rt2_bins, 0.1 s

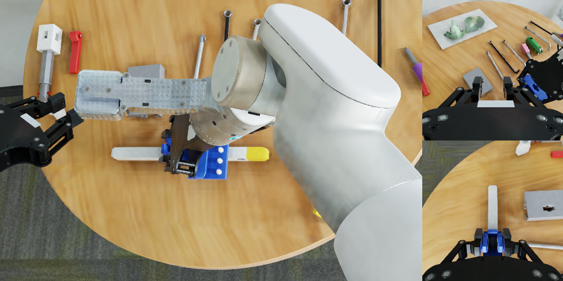R 502 66 53, 0 65 -76, 100 1 1, 24. L 506 150 167, 67 -45 -59, -51 -86 7, 25. Camera 309 -208 715, 28 31 -91, 10 -95 -29

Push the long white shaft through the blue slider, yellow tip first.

0 128 128 127 128 128 128 255 128 128 128 128 128 128 162
